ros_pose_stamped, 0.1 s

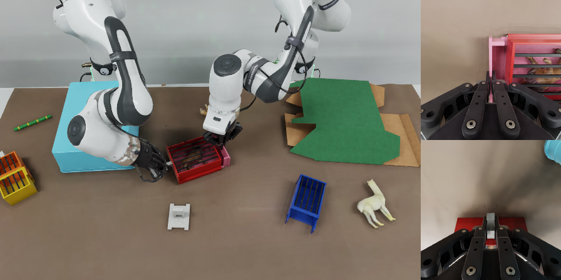R 526 -134 25, -19 52 -83, -94 -33 0, 13. L 457 47 40, 0 1 -100, 34 -94 -1, 5. Camera 1052 -30 889, -59 4 -81, 4 100 2
right_pose: {position: {x: 0.5263, y: -0.1335, z: 0.0254}, orientation: {x: -0.780, y: 0.554, z: 0.238, w: 0.167}}
right_gripper: {position: 0.0131}
left_pose: {position: {x: 0.4575, y: 0.0466, z: 0.0403}, orientation: {x: -0.985, y: -0.173, z: 0.000, w: 0.004}}
left_gripper: {position: 0.0050}

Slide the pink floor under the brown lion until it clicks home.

right_pose: {position: {x: 0.5240, y: -0.1352, z: 0.0215}, orientation: {x: -0.781, y: 0.555, z: 0.237, w: 0.165}}
right_gripper: {position: 0.0001}
left_pose: {position: {x: 0.4660, y: 0.0293, z: 0.0343}, orientation: {x: -0.985, y: -0.171, z: -0.001, w: -0.001}}
left_gripper: {position: 0.0000}
